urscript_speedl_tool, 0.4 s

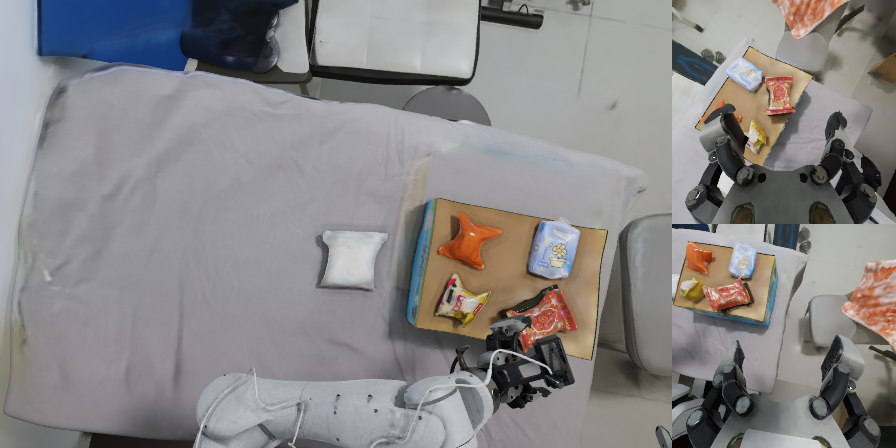R 566 1006 -275, 1 71 71, 100 0 -1, 109. L 320 1033 -164, 72 64 26, 34 0 -94, 110. Camera 1334, 0 100 4, 100 0 0

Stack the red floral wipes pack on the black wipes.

halt
